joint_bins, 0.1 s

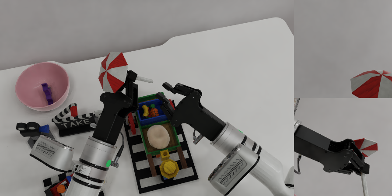R joints 11 105 -152 -63 43 -56 -50, 395 -44 251, 77 62 16, 37 -64 67, 20. L joints -13 -113 143 61 -39 55 -25, 424 24 295, 78 -56 27, -61 -58 54, 8. Camera 111 68 804, 45 -11 -89, -25 -97 0

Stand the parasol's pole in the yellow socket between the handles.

127 127 127 128 127 126 128 86 128 128 128 128 128 128 128 0
